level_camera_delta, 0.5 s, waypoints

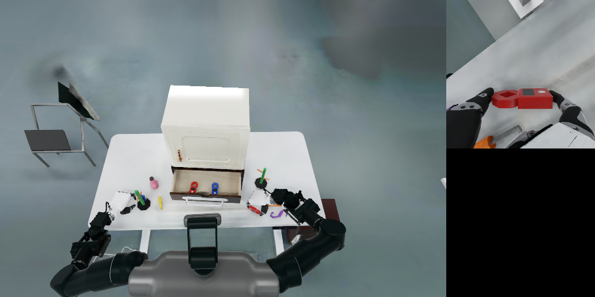R 179 1248 487, -3 99 -15, -84 6 55, 64, tips 10 97 204, 9 185 212, -5 121 139, -23 127 137, -41 133 146. L -426 1220 516, 36 88 31, 10 -37 92, 22, tips 4 112 199, 6 163 204, 14 120 137, 31 123 129, 49 129 136. Camera 1267, 1 82 57, 100 -1 0

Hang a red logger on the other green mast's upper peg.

R500463500500500500454i500500500 L500500500500500500506t500500500i500500500
